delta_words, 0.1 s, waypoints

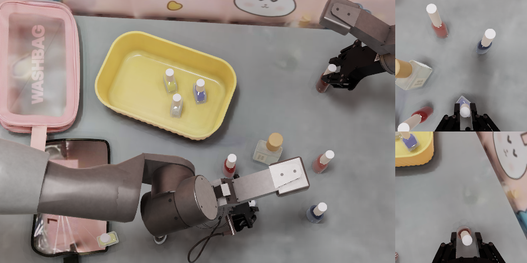R 246 890 394, -42 88 20, 44 0 90, 29. L 91 908 152, 46 88 12, 25 0 -97, 16. Camera 966, 0 95 30, 100 0 0

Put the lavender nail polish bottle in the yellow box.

R up 1 away 1 tipaway 0 open 1 L up 17 near 1 tipaway 0 close 10
